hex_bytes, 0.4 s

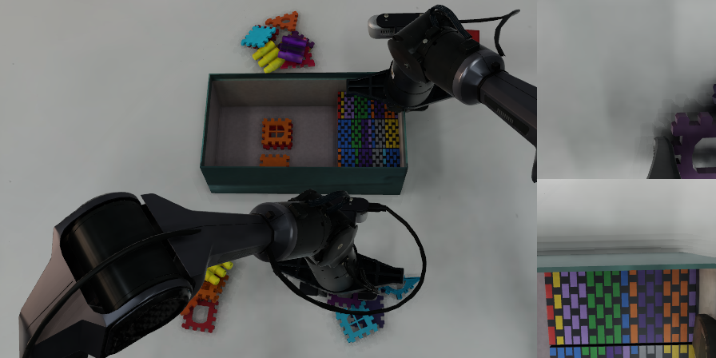R 130 779 456, 1 97 24, 100 0 -5, 2. L 36 835 197, 14 99 -6, 98 -15 -15, 48. Camera 856, -8 91 40, 100 8 0

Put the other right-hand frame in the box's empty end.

800800800800800800FFF80380472C8048027F7A76
